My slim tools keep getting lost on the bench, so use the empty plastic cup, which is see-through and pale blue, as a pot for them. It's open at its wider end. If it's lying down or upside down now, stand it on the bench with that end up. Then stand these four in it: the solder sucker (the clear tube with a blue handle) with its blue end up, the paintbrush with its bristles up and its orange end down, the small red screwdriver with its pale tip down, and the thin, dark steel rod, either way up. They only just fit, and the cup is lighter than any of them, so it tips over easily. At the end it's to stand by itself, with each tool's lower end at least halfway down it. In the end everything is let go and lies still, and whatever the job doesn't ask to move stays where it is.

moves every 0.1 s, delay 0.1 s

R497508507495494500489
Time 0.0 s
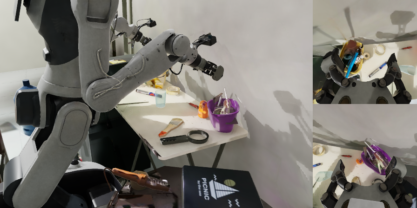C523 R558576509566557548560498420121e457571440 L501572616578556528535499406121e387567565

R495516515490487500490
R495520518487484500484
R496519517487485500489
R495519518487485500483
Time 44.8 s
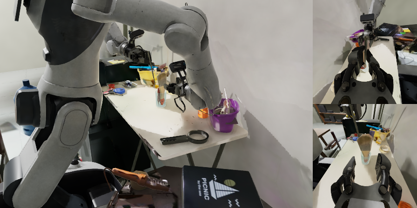C523 R516594528449509586586494551059e522522437 L493570543569513429428518433003e407509630

L508498499495497502498
L504499499497498501498
L502498499
hold
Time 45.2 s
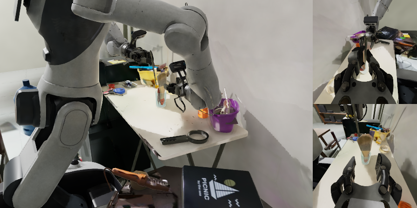C523 R516594528449509586586494551059e522522437 L495570543571511431430512429003e408510630

L502498500
L502498500
L501498499
L501498499
L501499500
L503504502498500501498
L504509505496500502498
L507515504
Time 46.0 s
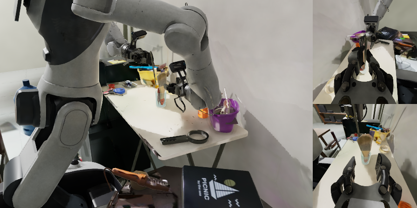C523 R516594528449509586586494551059e522522437 L496572544571510431430508429003e409512629

L508518502
L506520500
L504522500
L503523499
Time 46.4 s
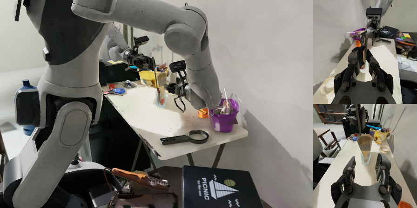C523 R516594528449509586586494551059e522522437 L498580545571509431430508429003e413516628

L502523499
L502521499e503517493
L502517499e501515494
L503513499
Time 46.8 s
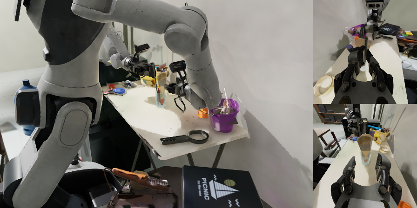C523 R516594528449509586586494551059e522522437 L498589545572510431430508429003e415522625

L502507499
L502505499
L502505499
L502506498
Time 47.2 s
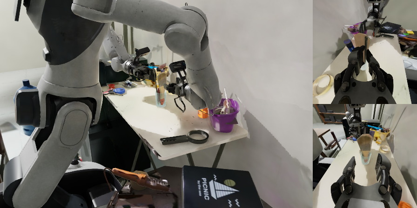C523 R516594528449509586586494551059e522522437 L499592545572510431430508429003e416524624

L501506498
L501506499
L502506499
L502503499
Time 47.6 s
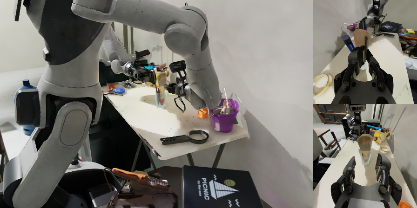C523 R516594528449509586586494551059e522522437 L499595545572510431430508429003e417526623

L502500498
L501499498
L501498499
L501498499
L502498499
L502498499
L502498499
L501498499
L501498499500500499516
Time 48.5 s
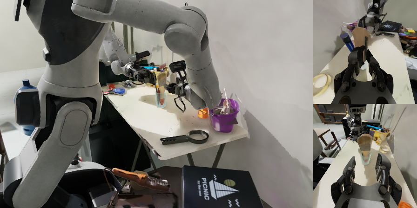C523 R516594528449509586586494551059e522522437 L499596545572510431430508429003e417527622

L501499499500500499516
L501499499500500500513
hold
hold
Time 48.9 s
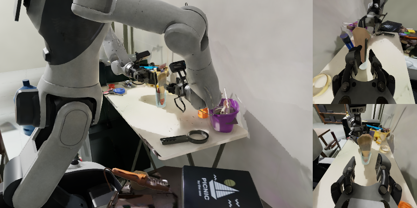C523 R516594528449509586586494551059e522522437 L499596545572510431430508429018e416526623

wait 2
L493495508
L485492516
L480490522500500500509
L481490519500500500509
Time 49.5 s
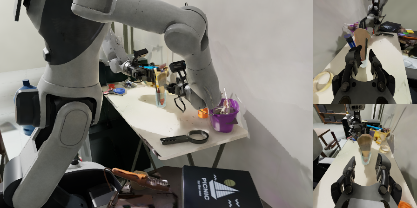C523 R516594528449509586586494551059e522522437 L494593549571509431430507429021e413523625

L487491514500500500506
L484485515500500500524
L480477520500500500524
L486485515500500500515
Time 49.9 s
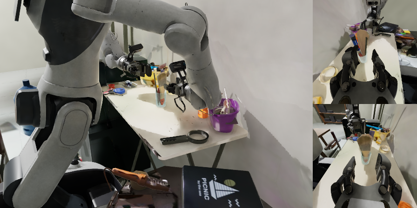C523 R516594528449509586586494551059e522522437 L487586556571509430430507429048e406518628

L496495506e489497502
Le495502500
hold
hold
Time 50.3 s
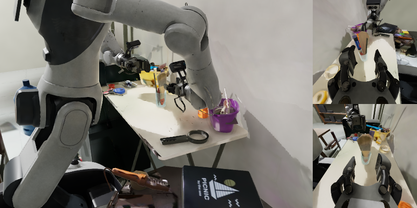C523 R516594528449509586586494551059e522522437 L487585557571509430430507429050e401516629

hold
hold
hold
hold
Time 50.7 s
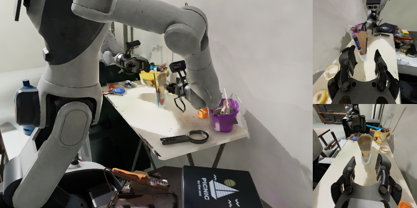C523 R516594528449509586586494551059e522522437 L486585557571509430430507429050e401516629

hold
hold
hold
hold
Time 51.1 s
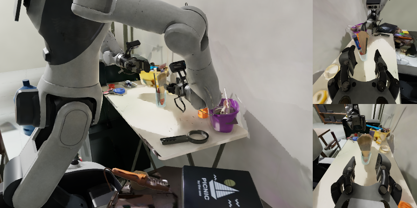C523 R516594528449509586586494551059e522522437 L486585557571509430430507429050e401516629

hold
hold
hold
hold
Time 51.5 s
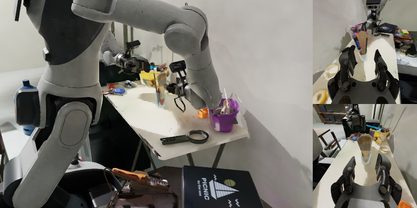C523 R516594528449509586586494551059e522522437 L486585557571509430430507429050e401516629

done
